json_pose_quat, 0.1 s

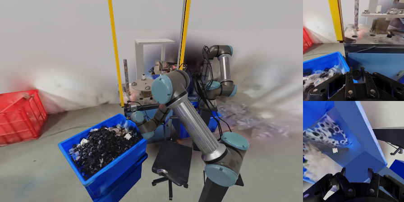R 24 -689 417, 42 21 -88, 17 94 30, 70. L 641 13 621, 39 -70 -59, -87 -49 1, 28. Camera 292 887 1325, 19 -84 -51, -98 -22 0
{"right": {"position": [0.024, -0.689, 0.417], "rotation": [0.201, 0.115, 0.964, 0.134], "gripper": 0.070}, "left": {"position": [0.641, 0.013, 0.621], "rotation": [0.230, 0.771, -0.449, 0.388], "gripper": 0.028}}

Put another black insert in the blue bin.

{"left": {"position": [0.684, 0.119, 0.590], "rotation": [0.211, 0.788, -0.448, 0.366], "gripper": 0.000}}
